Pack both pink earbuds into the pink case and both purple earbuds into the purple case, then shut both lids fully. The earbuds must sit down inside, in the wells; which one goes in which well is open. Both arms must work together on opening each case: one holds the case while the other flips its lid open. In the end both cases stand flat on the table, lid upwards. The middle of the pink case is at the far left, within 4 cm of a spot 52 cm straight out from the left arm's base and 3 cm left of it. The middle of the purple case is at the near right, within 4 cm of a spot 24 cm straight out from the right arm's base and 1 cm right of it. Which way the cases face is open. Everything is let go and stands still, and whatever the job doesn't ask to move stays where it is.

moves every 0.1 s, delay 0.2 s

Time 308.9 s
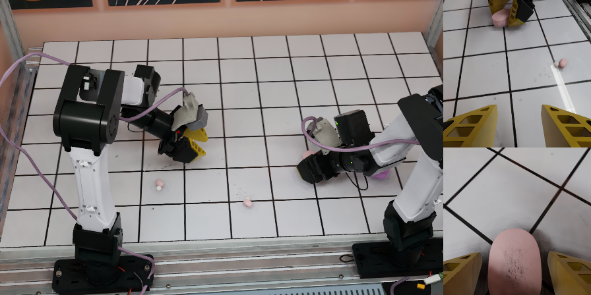C548 R555782487456571555578499563063 L493762482582557496493503400035

hold
R500501500500500500493
R500500500500500500493
R500500500500500500486
R500500500500500500486
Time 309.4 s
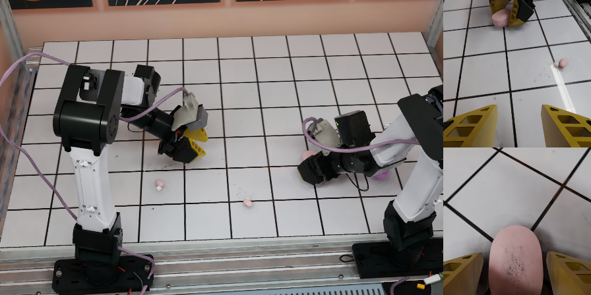C548 R555782487456571555578500563059 L493762482582557496493503400035

R500500500500500500486
R500499500500500500489
R500500500500500500493
R500500500500500500493
R500500500500500500493
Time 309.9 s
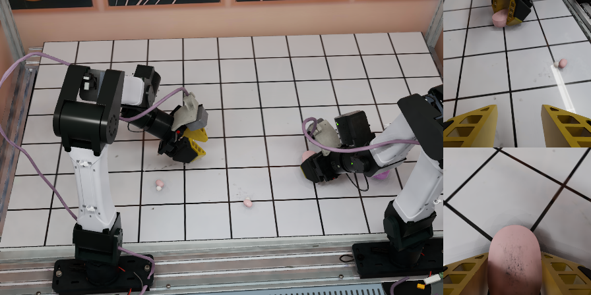C548 R555782487456571555578500563041 L493762482582557496493503400035

R499494502502500501490
R498490504504500501490
R498486505505500502504
R498484506506500502500
R497483506506500502490
R498484506505500502490
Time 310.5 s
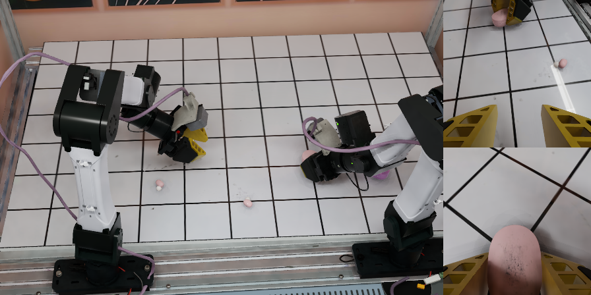C548 R555781487456570555578499563041 L493762482582557496493503400035

R498484506505500502504
R498484506505500502500
R498487504504500502490
R498489504503500501490
R498491503503500501504
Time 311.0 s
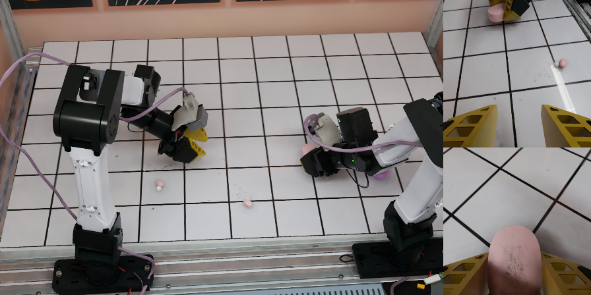C548 R555778489454567558578498563041 L493762482582557496493503400035

R499492503
R499492503502500501490
R499492503
R499493502502500501504
R499496501
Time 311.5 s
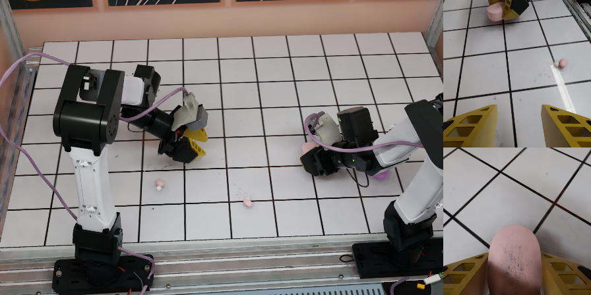C548 R554777489454566559578498563041 L493762482582557496493503400035

R500499501500500500490
R500500500
R500500500500500500504
R495499501500493499500 L503502500500493499519
R491499502501485499490 L507503500501486497519
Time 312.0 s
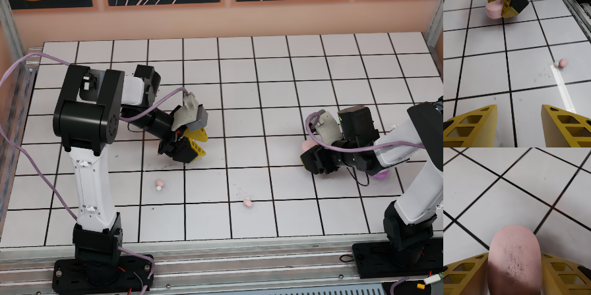C548 R554776489454565560578497563041 L493762482582557496493503400035

R486498503501479499490 L510506499501479496509
R482499503501475498504 L515505503502476495500
R478502500500473498500 L518503511503474495500
R476503498500472498490 L519502516504472494500
R475505497499472498490 L519500518505470494500
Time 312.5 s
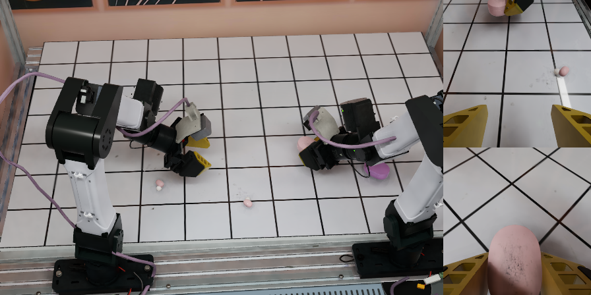C548 R551774491443564551563494578041 L497766477583555510512500401053

R474505497499472498504 L518499519506469493500
R474505496498472497500 L518496521508468493500
R474506495498472497490 L516494523509467492500
R473507493497472497490 L514494522508466492500
R473509491496472497504 L510498521507465491500
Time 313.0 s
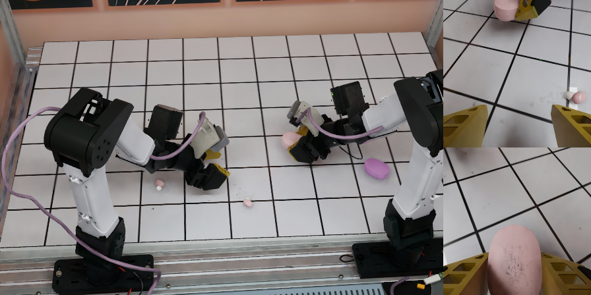C548 R543773494433565535538490592041 L504770476579553531537500407053

R472509488496471497500 L505499520506465492500
R471510486495470497490 L502497520506465491500
R473510485495470497490 L497492520506472492500
R475511484494471497504 L492491518506479493500
R477511482494471497500 L489492515505485495500
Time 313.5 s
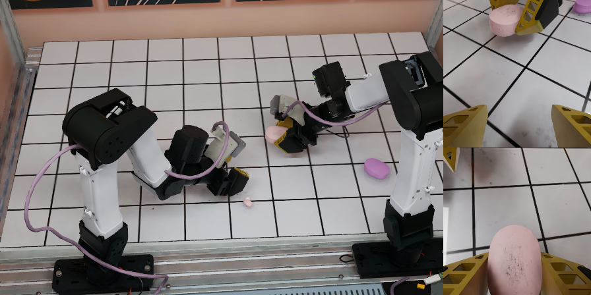C548 R534772498427567515507486599041 L512773477568548555562500422053

R478512481493471496490 L490495511504489497500
R481512480493471496490 L491498508503492498500
R483512478492471496504 L492499506503493498500
R487513476491471495500 L494498505503495498500
R490513475490471495490 L498497504503497498500
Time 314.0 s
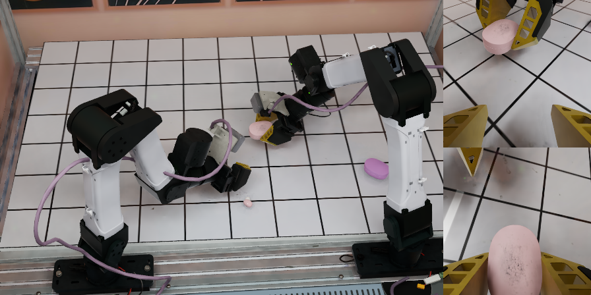C548 R524771502429570492471482594041 L510771481562545564572500431053

R496520471488479495490 L500495503503499498500
R502526468485486495504 L501496502
R504525468485492495500
R502524473485495496490
R500521477487497496490 L501502498
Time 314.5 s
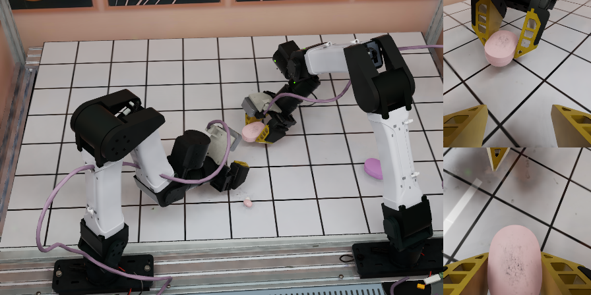C548 R522773501435573477451484586041 L510770482561541568574500433053

R500520478487498497504 L500502498
R499518479487498497500 L500502498
R499519479487498497490
R500520479487498497490
R499518479487498497504
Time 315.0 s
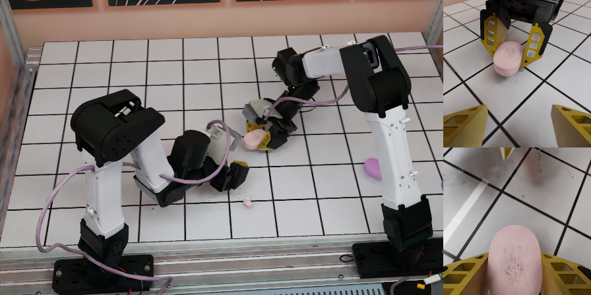C548 R523777499437573473450488585041 L510770482561541568574500433053

R499517479487498497500
R499517479487498497490
R499515480488498497490
R499512481489498498504
R498510481489498498500
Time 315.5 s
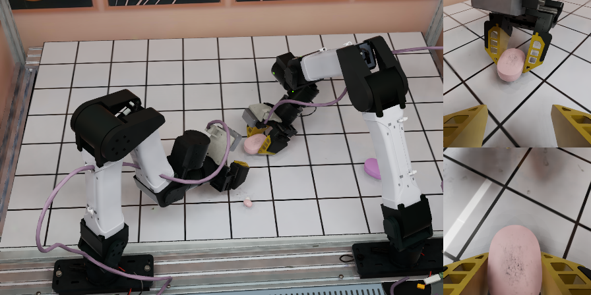C548 R523780499438573471449491586041 L510770482561541568574500433053

R498510481489498498490
R498510481489498498490
R498510482489498498504
R499509483491499498500
R500505488493499499490
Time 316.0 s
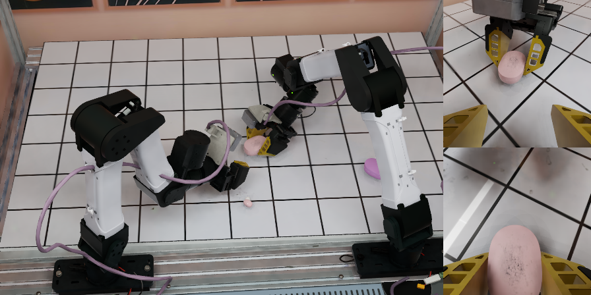C548 R523781497439573469449494586041 L510770482561541568574500433053

R501502493496500499490
R502503494497500499504
R502502497
R501502497499500499490
R501502498
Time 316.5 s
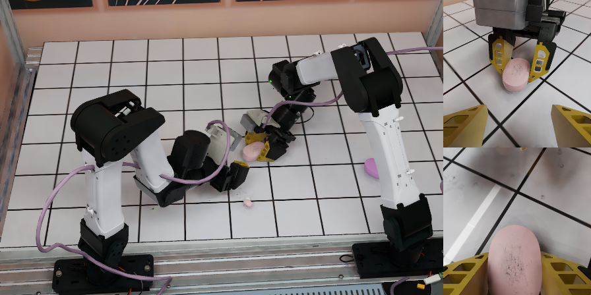C548 R522782494439571464448499585041 L510770482561541567574500433053

R501502498499500499504
R501502499
R501502499500500499490
R501502499
R501502499500500499504
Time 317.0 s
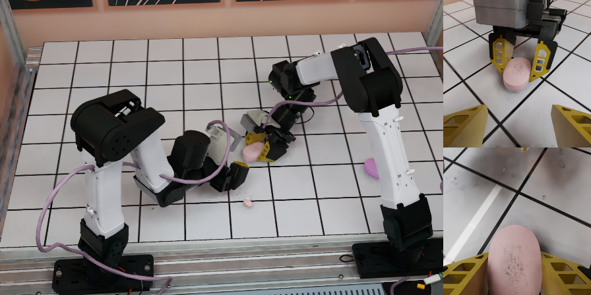C548 R522782494440571463448500585041 L509770482561542567574501433053

R501502499
R501502499500500499490
R501502499
R501502499500500499504
R501502499
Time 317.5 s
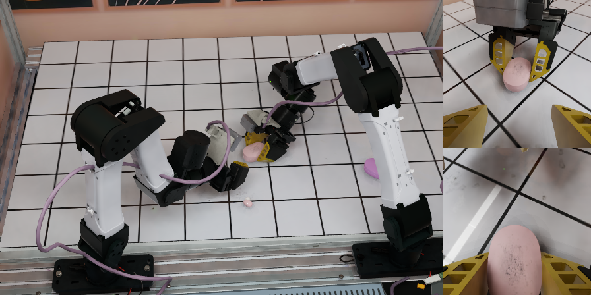C548 R522782494440571463448500585041 L509770482561542567574501433053

R501502499500500499490
R501502499
R501500499500500499504
R501499500
R501499500500500499524
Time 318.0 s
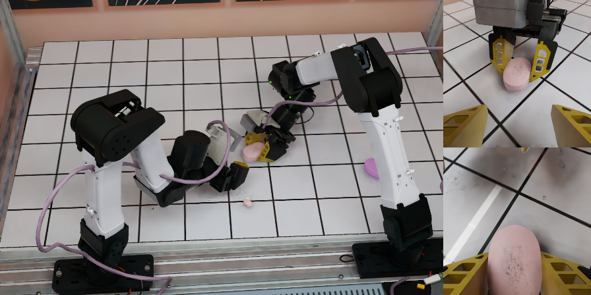C548 R522782494440571463448500585041 L509771482561542567574501433053

R501499500500500499524
R501499500500500500515
R502498501
R502498501
R501498502
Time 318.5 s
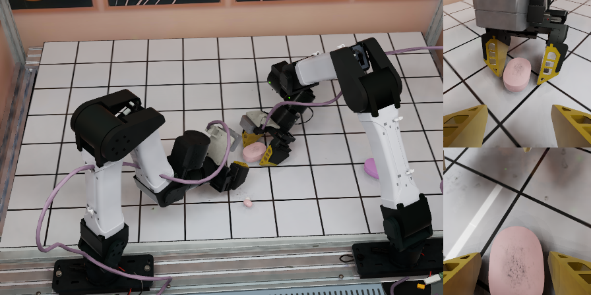C548 R522782493440571463447500585063 L509771482561542567574501433053

R501498502
R501498502
R499484505504501502500
R497471508507501504500
R495462509510500505500
R494454511512500506500
R498453512512501506500 L505508506
R503456513510503505500 L510517511
R511465512502506505500 L515522516
R519472512495509505500 L520516521502500498500
R525475512492511505500 L518499519505500495500
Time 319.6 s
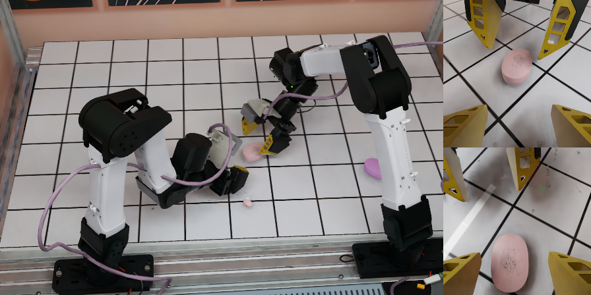C548 R522773495438571468448492585064 L509777482559546566574501433053

R522475511492510506500 L514490514506500494500
R516475507493508507500 L509488509505500495500
R510476505495505507500 L508491508504500496500
R507477505496505507500 L507493507504500497500
R506478506497504507500 L507493507503500497500
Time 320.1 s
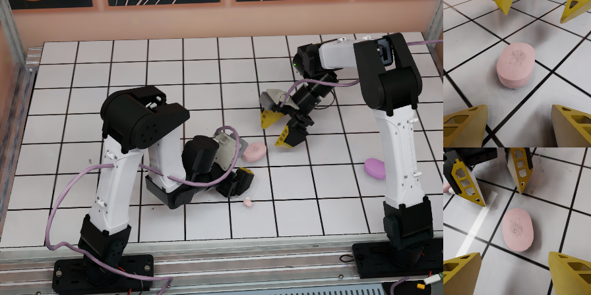C548 R532770498433567468459502591064 L512780485560546566574501433053

R505479508498504507500 L505494506503500497500
R505480509498504507500 L503496505
R504481510498504507500 L502499502
R504483509498504506500
R501486508499503506500
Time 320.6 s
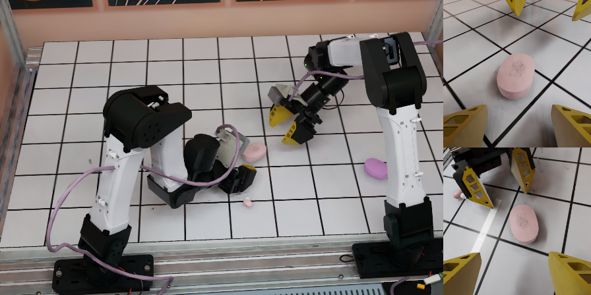C548 R536767498430563466464509593064 L514779486561542567574501433053

R499488507500502505500
R497489507502501505500
R497490507502501505500
R497490508502501505500
R497490508502501505500
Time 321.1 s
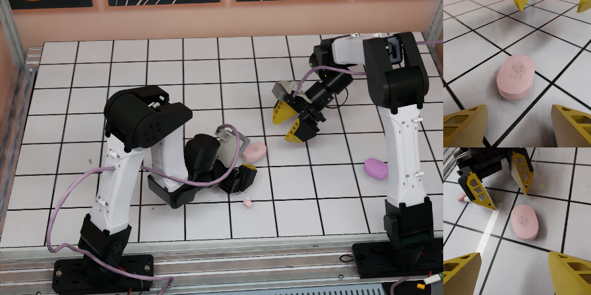C548 R537766498429562466466512593064 L514778487561542567574501433053

R498492507502501504500
R499495504502500503500
R499498502
hold
hold
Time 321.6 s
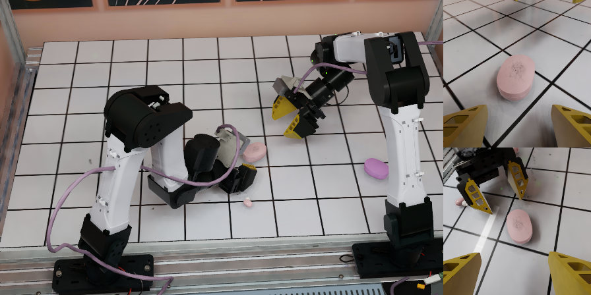C548 R537764500426559468466509594064 L514778487561542567574501433053

hold
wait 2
R494507499 L504505508
R489512498502500500500 L508509514500499501500
R488513498 L508509514
R486517497 L504507510
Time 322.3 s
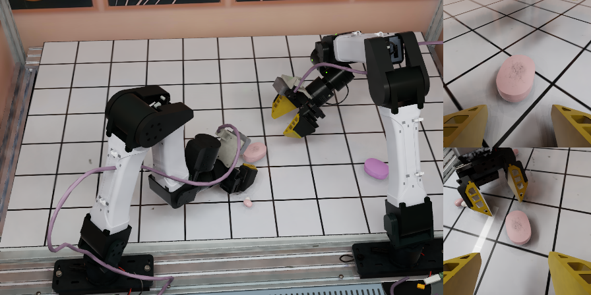C548 R536764500426559468466508594064 L515779488561542567574501433053

R484516496502500500500 L500506507
R484517496 L499506506
R487515497 L499504505
R491514497 L498502505
R494515497498500499500 L497502504
